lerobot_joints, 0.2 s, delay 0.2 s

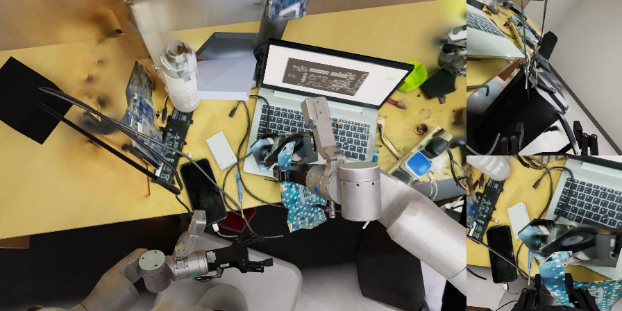R joints 85 43 -92 -114 142 38 -49, 385 -35 178, 22 39 -89, 46 -85 -26, 32. L joints 34 22 25 -102 -38 0 -36, 212 -43 38, 47 -88 -7, -62 -39 68, 70. Camera 189 24 1000, 23 7 -97, 30 -96 0
{"right_j1.pos": 85.0, "right_j2.pos": 43.4, "right_j3.pos": -92.0, "right_j4.pos": -113.8, "right_j5.pos": 142.1, "right_j6.pos": 37.6, "right_j7.pos": -48.8, "right_grip.pos": 46, "left_j1.pos": 33.8, "left_j2.pos": 21.7, "left_j3.pos": 24.7, "left_j4.pos": -102.4, "left_j5.pos": -37.6, "left_j6.pos": 0.3, "left_j7.pos": -36.3, "left_grip.pos": 100}

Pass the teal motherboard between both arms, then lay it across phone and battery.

{"right_j1.pos": 85.0, "right_j2.pos": 43.4, "right_j3.pos": -92.0, "right_j4.pos": -113.8, "right_j5.pos": 142.1, "right_j6.pos": 37.6, "right_j7.pos": -48.8, "right_grip.pos": 0, "left_j1.pos": 24.9, "left_j2.pos": 4.1, "left_j3.pos": 24.3, "left_j4.pos": -98.4, "left_j5.pos": -24.4, "left_j6.pos": 14.7, "left_j7.pos": -26.9, "left_grip.pos": 100}
